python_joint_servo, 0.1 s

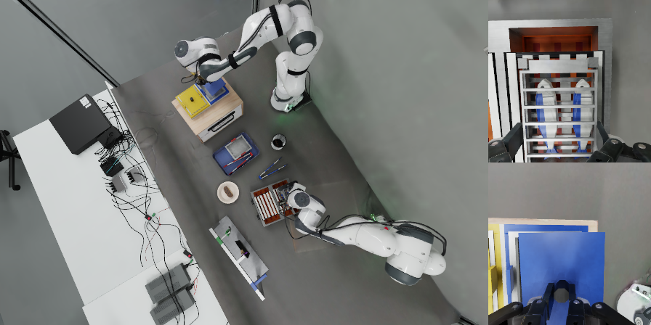R joints -13 -11 -10 -121 -10 99 64, 389 -726 318, -27 -4 -96, -95 -15 28, 18. L joints -30 20 -24 -125 14 143 35, 328 70 80, 0 -1 -100, -99 14 0, 78. Camera 563 -58 1479, -8 -15 -99, -86 50 0
right.servo_j([-0.234, -0.187, -0.175, -2.120, -0.171, 1.721, 1.112])
right.gripper.move(0.018)
left.servo_j([-0.527, 0.345, -0.413, -2.180, 0.241, 2.501, 0.619])
left.gripper.move(0.078)

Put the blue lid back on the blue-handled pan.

right.servo_j([-0.234, -0.176, -0.173, -2.137, -0.170, 1.747, 1.123])
right.gripper.move(0.000)
left.gripper.move(0.039)
